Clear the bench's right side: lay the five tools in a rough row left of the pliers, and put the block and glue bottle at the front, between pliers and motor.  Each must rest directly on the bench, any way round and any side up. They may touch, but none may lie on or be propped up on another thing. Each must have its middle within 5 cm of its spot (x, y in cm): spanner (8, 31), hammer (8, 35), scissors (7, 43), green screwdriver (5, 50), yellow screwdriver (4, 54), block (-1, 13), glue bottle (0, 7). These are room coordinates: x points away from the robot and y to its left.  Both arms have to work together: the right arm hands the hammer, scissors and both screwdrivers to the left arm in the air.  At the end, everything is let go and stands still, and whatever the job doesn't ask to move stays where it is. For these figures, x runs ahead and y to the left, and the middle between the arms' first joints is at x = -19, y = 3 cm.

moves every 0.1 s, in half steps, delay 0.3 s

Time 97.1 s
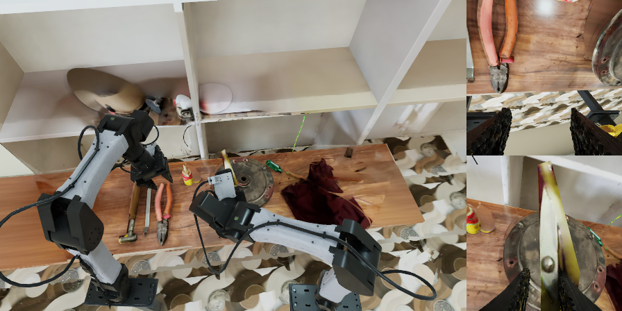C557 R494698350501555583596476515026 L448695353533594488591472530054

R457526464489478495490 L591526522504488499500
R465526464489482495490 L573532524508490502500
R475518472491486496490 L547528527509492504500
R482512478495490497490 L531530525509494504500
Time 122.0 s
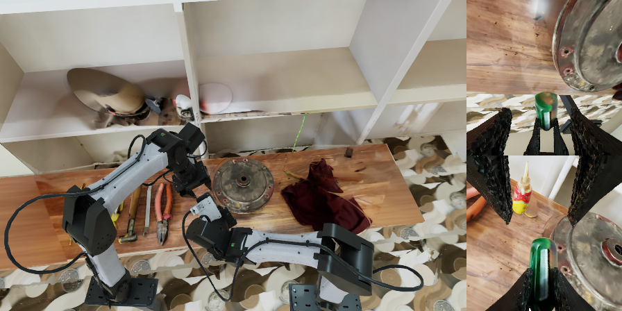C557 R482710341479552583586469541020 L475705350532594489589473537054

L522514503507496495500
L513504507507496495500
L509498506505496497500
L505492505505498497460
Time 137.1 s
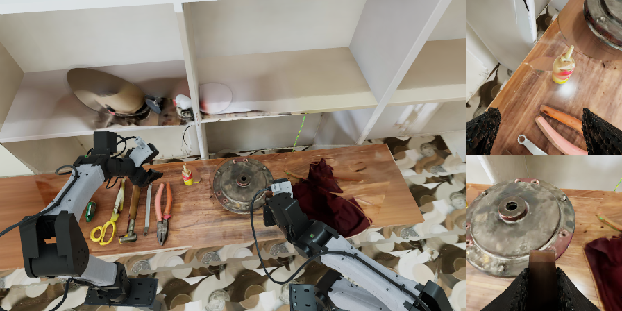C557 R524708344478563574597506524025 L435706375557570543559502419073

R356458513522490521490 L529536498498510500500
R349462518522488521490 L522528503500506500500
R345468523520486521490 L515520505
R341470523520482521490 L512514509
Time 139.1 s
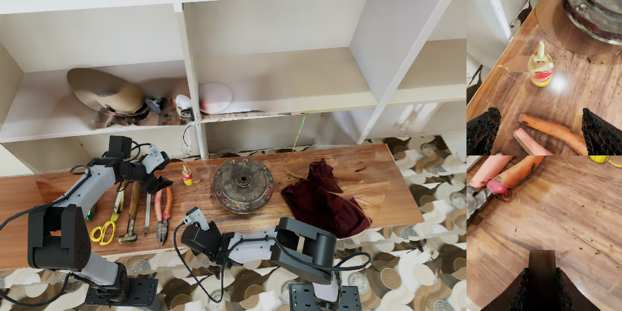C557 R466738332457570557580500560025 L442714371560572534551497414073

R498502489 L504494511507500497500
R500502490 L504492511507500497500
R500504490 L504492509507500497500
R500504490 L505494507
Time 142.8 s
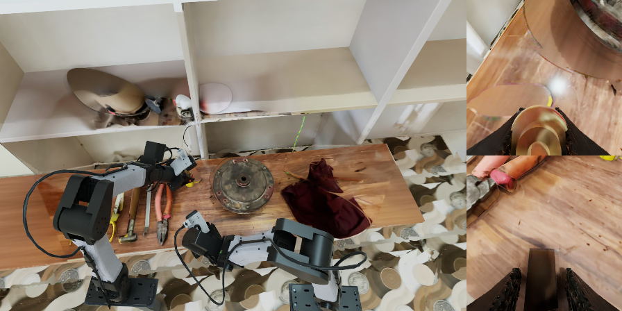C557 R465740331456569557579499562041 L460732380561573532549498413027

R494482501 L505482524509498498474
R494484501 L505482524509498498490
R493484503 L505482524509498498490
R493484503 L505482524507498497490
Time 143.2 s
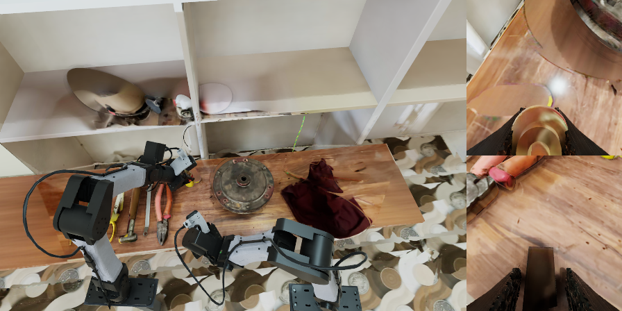C557 R466740330457570557579499562041 L460732380561573532549498413027

R493484503 L505482524507498497490
R493484503 L504484519507498497490
R493484503 L503488513507498497490
R493484503 L503490513507498497490
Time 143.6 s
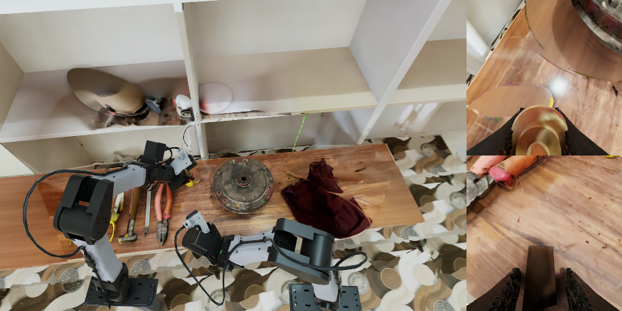C557 R466740330457570557579498562041 L460731380561572533549498413026

R493488503 L504490511505500497490
R496494501 L504490509
L502492509
L502492509
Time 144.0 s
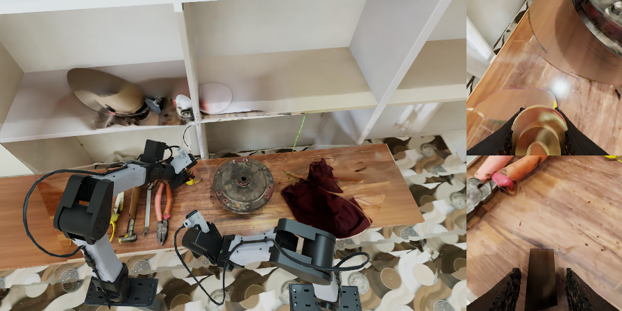C557 R465738330456569557579499562041 L460731381561572534550499413026

L502492509
L502492509
L502492509
L504492509
L502490509
L503492507
L503492507
L503492505
L503492505
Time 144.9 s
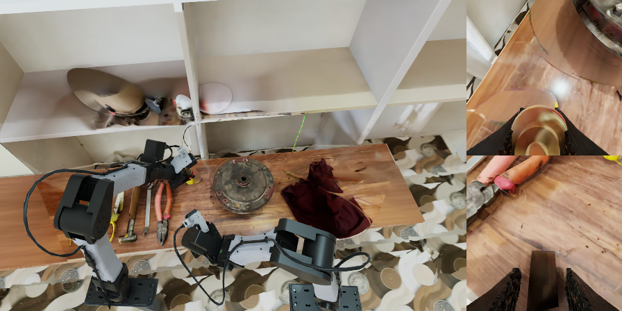C557 R465738330455569557578500562041 L460731382561572534550499413026

L501492504
L503492505
L503494505
L503492505
L503492505
L501494504
L503492505
R502490498 L502488502
R505480497 L502484500
R513454495 L501470496
R520430492500502502500 L500458492
R543414489496506499500 L505440477
R564410487493508494500 L509426461
R597424488486514489500 L522420435
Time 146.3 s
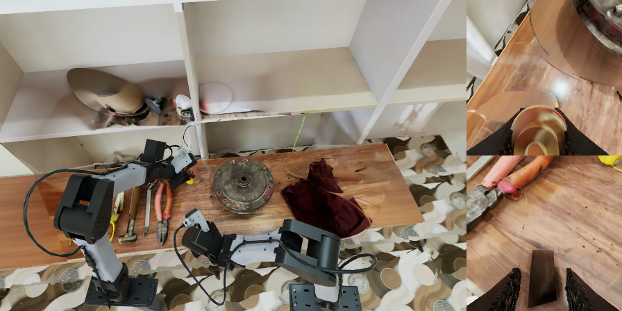C557 R466734330455569557578500562041 L460731382561572535550499413026

R621442490479518483500 L531432413500498500490
R646464495474522478500 L543460380493498503490
R662478499469526475500 L546480365489494506490
R669488496464526476514 L547492361489492506490
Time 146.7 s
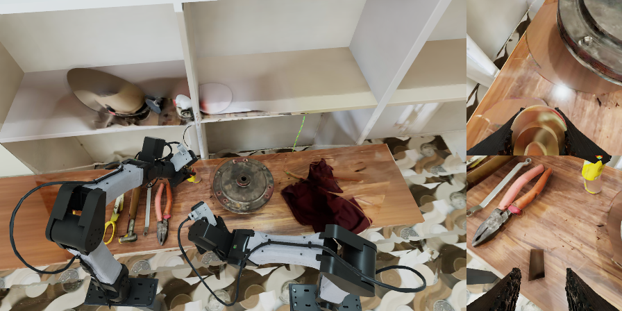C557 R473715328454568557580503560041 L463720378563569537549502413026

R670492490462526475514 L546494365491490504490
R668496490462524475526 L539508378493486505490
R666498489460522477519 L534520393495484505490
R663506493460520477528 L522540419497482503490
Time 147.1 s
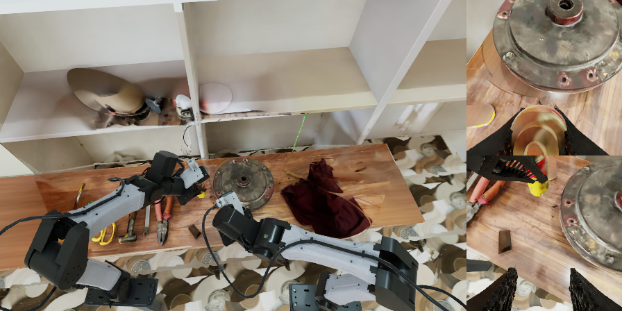C557 R496705329466576555587504549051 L475715357564569533544501410026

R661512492460516477519 L517548442500482502490
R653518493460512479512 L508550471504482499490
R645522493461510481500 L508546490507484495490
R629528491464506486500 L505540505510486494490
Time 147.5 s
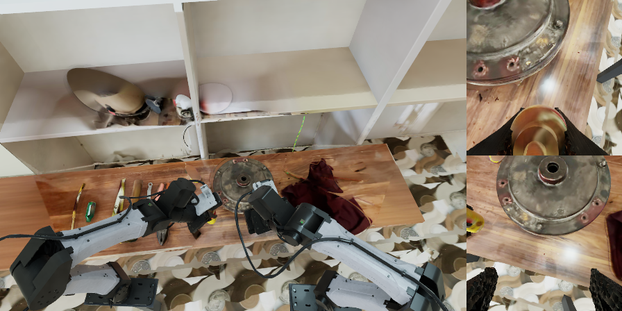C557 R521700332480585549595504532086 L483720337562573528543498410026

R615532490467504491500 L500536510509488496490
R590536489472500496500 L501518513510490494490
R570538491478498499500 L501506513510492494490
R545538489481494502500 L500500510508494493490
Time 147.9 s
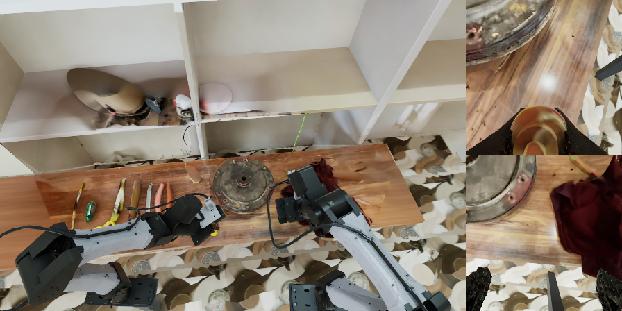C557 R547701336495592539599499516092 L484729332560575529546498411026

R533542489483496502500 L496500507507494497490
R515542487483494504500 L493502505504494499490
R503542484483494504500 L493504503504496499490
R497538487485494505500 L493504503
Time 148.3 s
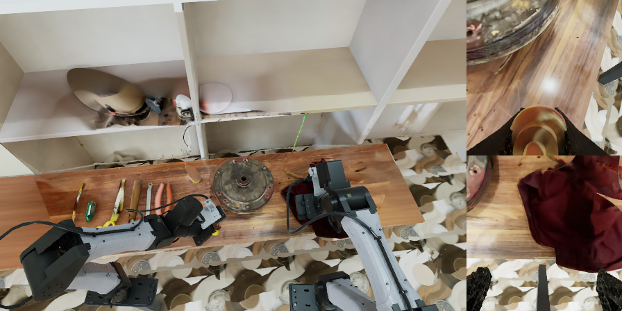C557 R560702337499594535599497511093 L485730333561573532548499412026

R497538487485496505500 L493504503
R497538487485498505500 L491506502
R497538487485498505500 L489508502
R499536487485498505500 L490508500
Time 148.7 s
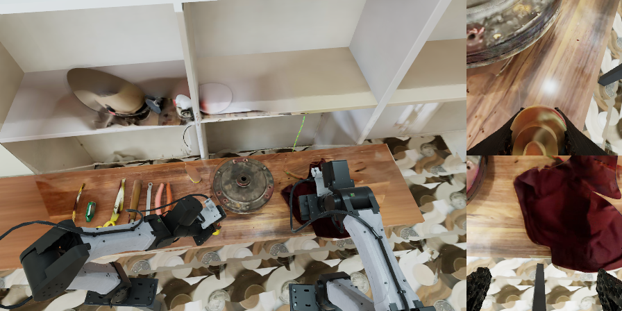C557 R561703337498594534599497513093 L485730333561572533548499412026

R499536487485498505500 L489508502
R499536487485500505500 L491506502
R497536487485500505500 L491506502
R497536487485500505500 L491506502
R497536487485500505500 L491506502
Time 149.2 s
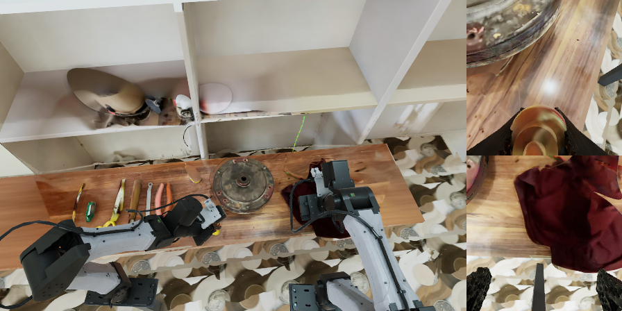C557 R561703337498594534599497514093 L485730333561572533548499412026

R497536487485500505500 L491506502
R497536487485500505500 L491506502504496501535
R498530489487500503500 L491504502502496500535
R499518494491500502500 L495500503502496500528
R498508498 L496498501
R500504498 L496500501
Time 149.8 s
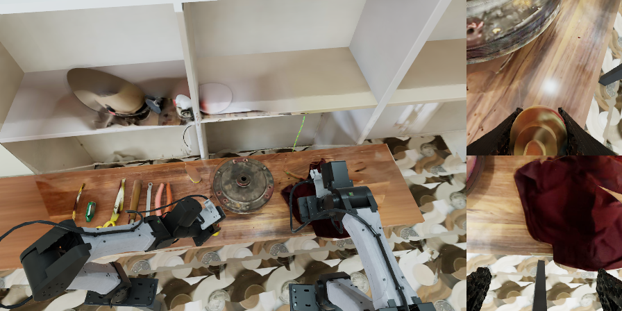C557 R561706336497595530599499514093 L485730333561572533548499413045

R500504498 L496500501
R500504498 L496500499
R500504498 L496500499
R500504498 L496500499
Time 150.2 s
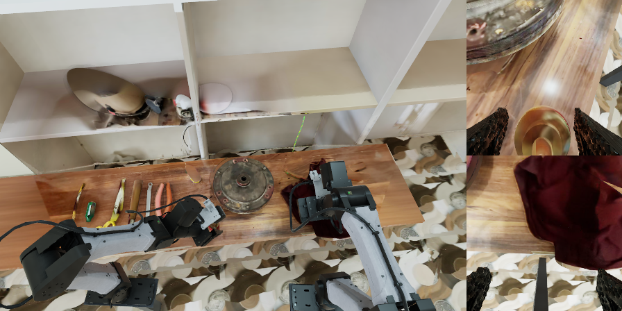C557 R561707335496596528599500514093 L485730334561572534549499413060

R500504498 L496494499
R500504498 L496488499
L496488499
L496488499
L491480496
L485472493
L472454486
L460444479
L440430475497492505514
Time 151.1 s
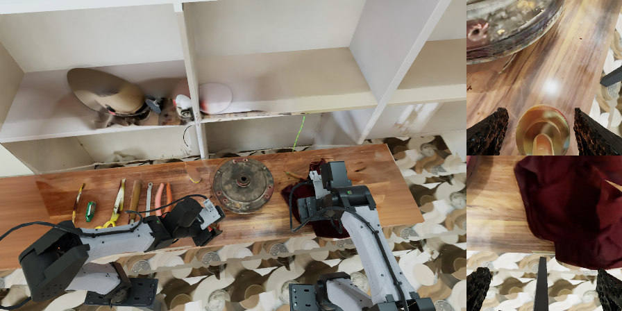C557 R561707335496596528599500514093 L484729333561571535550500413060

L426422472494486507514
L411422476492472510517
L398432482489462514511
L386448489484448517516
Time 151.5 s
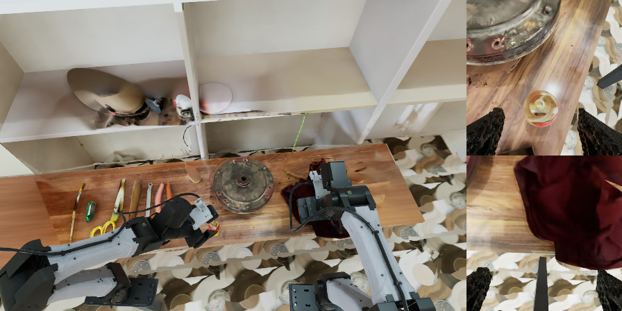C557 R561707335496596528599500514093 L480718330563569537550500413070

L379458494482436518511
L375466499479430520506
L372470503479430520500
L373482509477434520500
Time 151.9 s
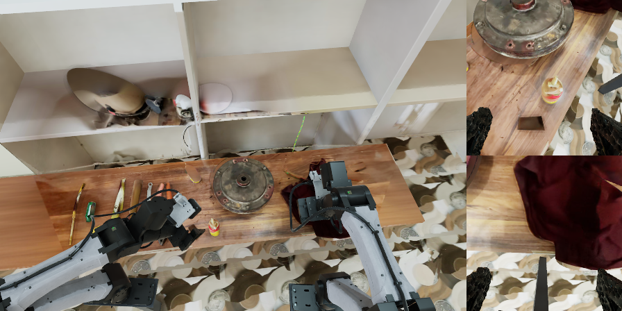C557 R561707335496596528599500514093 L468704328556569546564499423091

L374490515475436519500
L382502517473444521500
L392508517471454518500
L409514515472464516500
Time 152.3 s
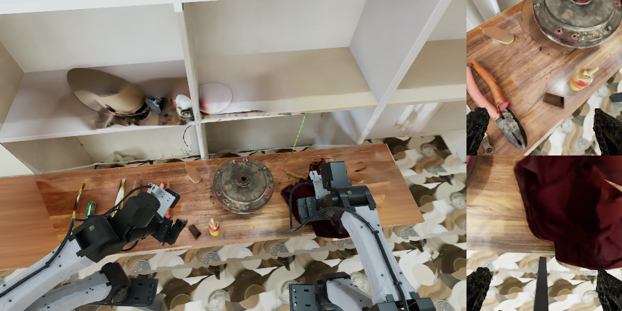C557 R561707335496596528599500514093 L453697330536575555585498448093

L429518507470476514500
L458514497476490509500
L473506494480498506500
L486502489487502503500
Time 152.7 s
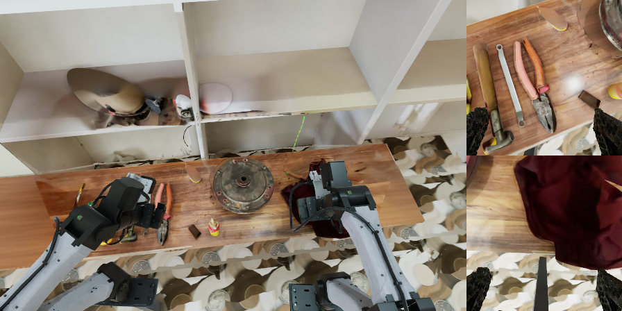C557 R561707335496596528599500514093 L436697336514582555597500476093

L495500487489506502500
L499498485492506500500
L499496487494506501500
L499496487494504501500
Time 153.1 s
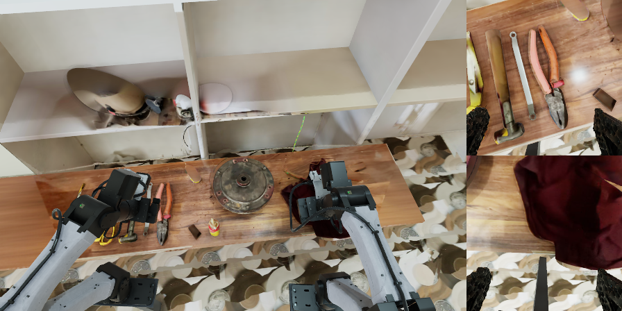C557 R561707335496596528599500514093 L432699338508587549598502481093

L499496487494504501500
L499496487494504501500
L498496489494504501500
L498496489494504501500
L498498491496504501500
L498500491496504501500
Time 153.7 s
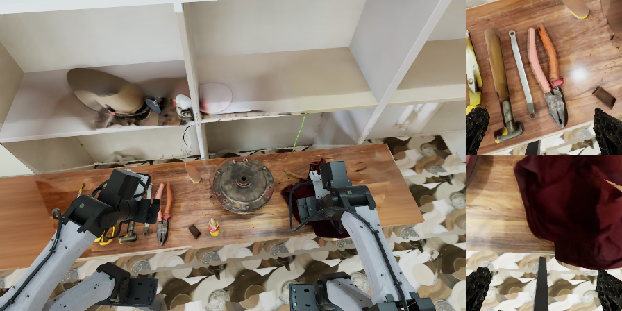C557 R561707335496596528599500514093 L432699337508587548598502481093

L498500491496504501500
L498500491496504501500
L498500491
L498500491
L498500491
L499500494
L499498496
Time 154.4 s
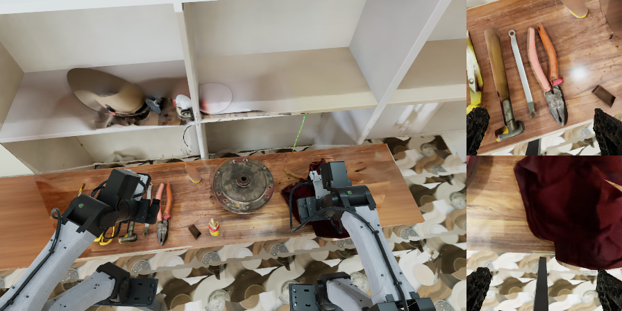C557 R561707335496596528599500514093 L432699337508588548598502480093

hold
hold
hold
hold
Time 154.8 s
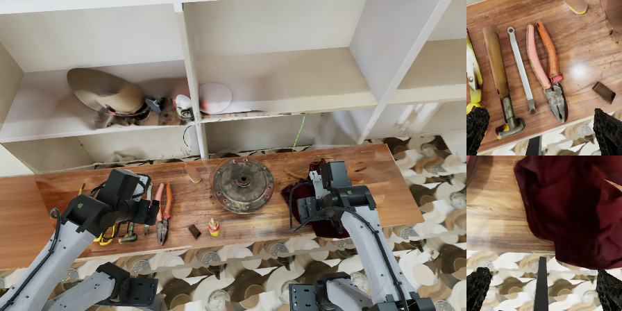C557 R561707335496596528599500514093 L431699336508588546598502479093

hold
hold
hold
hold
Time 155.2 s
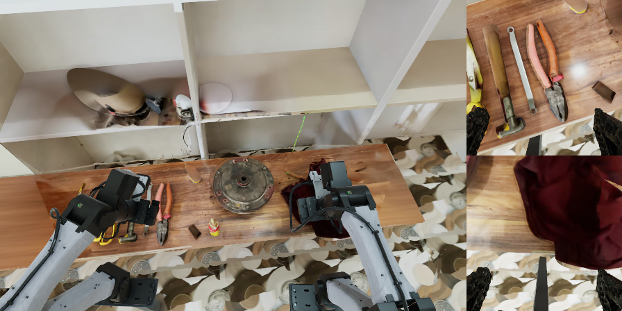C557 R561707335496596528599500514093 L431699336508588546598502478093

hold
hold
hold
hold
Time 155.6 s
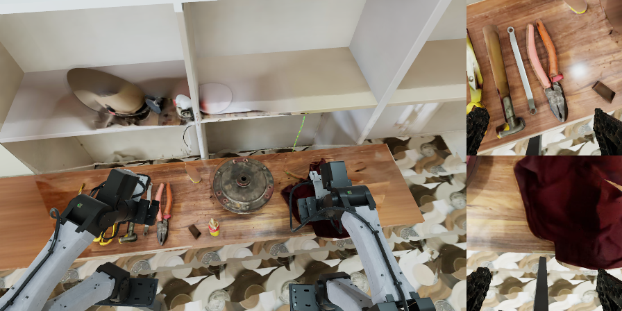C557 R561707335496596528599500514093 L431699336509588546598502478093

hold
hold
hold
hold
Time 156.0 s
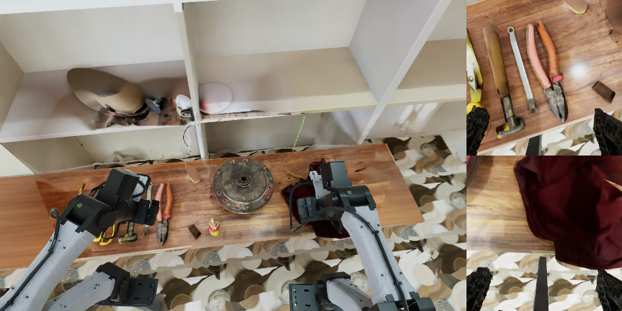C557 R561707335496596528599500514093 L431699336509588546598502478093

done
